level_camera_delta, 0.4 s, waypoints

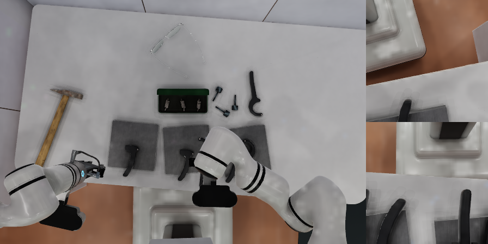R 60 804 -79, 0 99 -14, -100 0 3, 16. L -255 767 -82, 0 100 1, -96 0 27, 28. Camera 868, 0 100 6, 100 0 0

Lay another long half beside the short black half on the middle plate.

R494534499500504500484 L500500500500500500501
